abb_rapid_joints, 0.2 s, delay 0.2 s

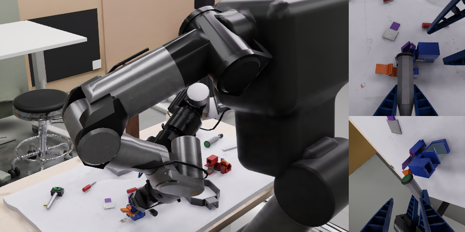R joints -36 -23 50 -79 -88 47 -32, 283 142 102, -8 84 -53, -59 -47 -66, 38. L joints -37 61 -108 -129 146 -74 154, 242 193 58, 69 -12 -71, -13 -99 3, 20. Camera -554 884 768, 65 -65 -40, -71 -70 0
T_ROB_R: MoveAbsJ [-35.9,-23.1,50.1,-79.3,-87.7,47.0,-31.5], vmax, fine, tool0;
T_ROB_R: g_MoveTo 38.3;
T_ROB_L: MoveAbsJ [-37.4,61.1,-108.1,-128.7,145.6,-74.2,154.3], vmax, fine, tool0;
T_ROB_L: g_MoveTo 19.9;

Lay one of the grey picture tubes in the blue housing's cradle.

T_ROB_R: g_MoveTo 38.5;
T_ROB_L: MoveAbsJ [-39.1,59.2,-110.4,-126.9,145.7,-75.2,154.4], vmax, fine, tool0;
T_ROB_L: g_MoveTo 0.0;
